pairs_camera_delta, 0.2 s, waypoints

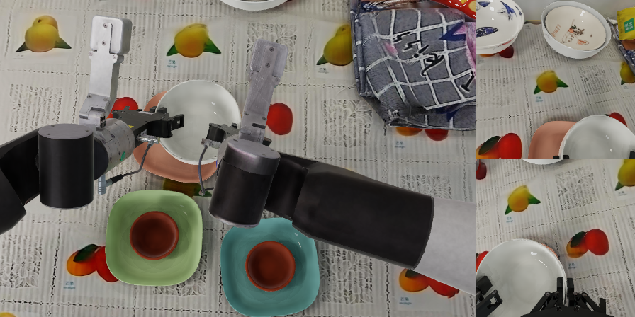R -1 -39 926, -2 -27 96, 96 26 9, 5. L -118 -65 930, 28 -30 91, 96 16 -25, 5. Camera 981, 0 -28 -96

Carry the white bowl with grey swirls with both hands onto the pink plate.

R: position x=-21 y=+1 z=+9 rotation rx=+0.0 ry=+0.3 rz=-0.5 grip=-5 | L: position x=-21 y=+3 z=+11 rotation rx=-0.3 ry=-0.3 rz=+0.0 grip=-5
